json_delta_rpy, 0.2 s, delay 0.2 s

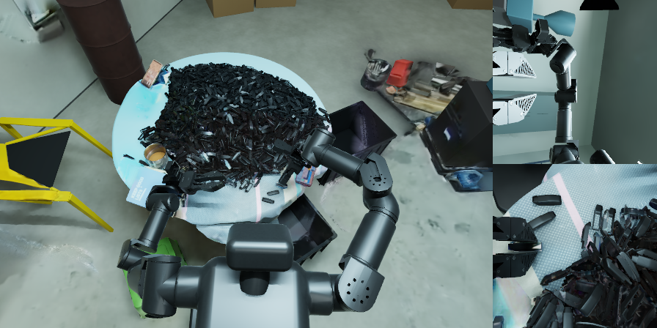R 511 -136 34, -11 30 -95, 93 -31 -21, 15. L 410 120 211, -12 -91 40, -99 16 7, 25. Camera -117 29 1174, 53 0 -85, 3 -100 2

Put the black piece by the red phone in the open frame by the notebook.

{"right": {"position": {"x": -1.3, "y": 1.1, "z": -0.4}, "rotation": {"roll": -0.7, "pitch": -4.4, "yaw": 0.8}, "grip": 0.00}, "left": {"grip": 0.24}}
